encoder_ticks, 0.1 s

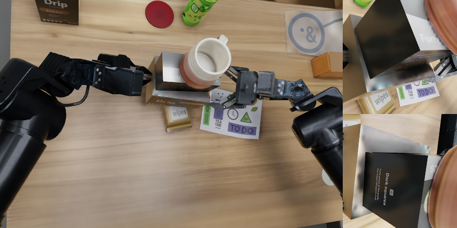R joints 6 -38 21 -113 5 13 53, 364 -100 116, 22 78 -59, 97 -12 20, 74. L joints -4 34 -25 -99 -11 -10 -58, 386 71 121, 14 -83 -54, -91 11 -41, 4. Camera 180 213 762, 16 -30 -94, -7 -95 29
2119,1621,2284,767,2101,2191,2650,74,2005,2440,1759,924,1923,1936,1386,4

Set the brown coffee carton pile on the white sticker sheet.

2166,1594,2242,749,2078,2164,2643,72,2005,2410,1732,897,1905,1955,1395,3
